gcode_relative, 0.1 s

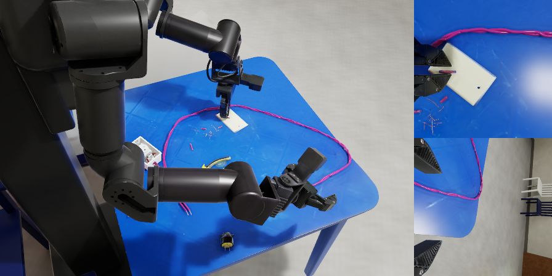R 484 -341 159, 79 22 -58, 26 -97 -1, 103. L 397 125 20, 0 -1 -100, -62 -78 1, 13. Camera -17 -745 1040, 23 59 -77, 93 -36 0

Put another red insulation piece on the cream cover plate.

T2 G91 G1 X-5.7 Y-2.7 Z7.3 A0.0 B-0.1 C0.4 S16.9
